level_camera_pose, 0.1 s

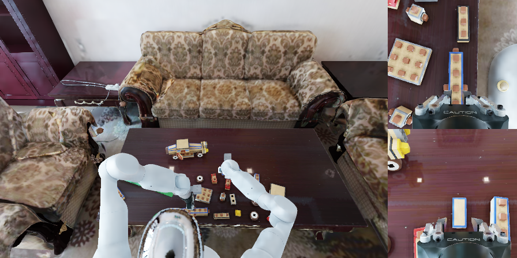R 186 1205 771, 3 87 49, 100 0 -6, 50. L -32 1180 496, 19 98 -1, 1 -1 -100, 19. Camera 1262, -2 71 70, 100 3 0
R547801443503587549600500494050 L492795374519598499501499400019

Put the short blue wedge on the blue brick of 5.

R547803444503586551600500494049 L492795374519598499501499400020
